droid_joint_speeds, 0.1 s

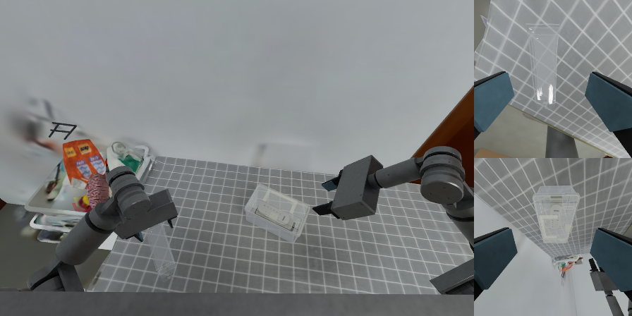R joints 134 -72 50 107 52 -95 -4, 413 -247 233, 25 44 -86, -87 49 0, 81. L joints -106 -97 140 -108 -4 122 -80, 363 244 133, 6 4 -100, 48 -88 0, 82. Torso joints 59. Base. Camera 73 -2 783, 66 0 -75, 1 -100 0

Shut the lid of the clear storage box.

done
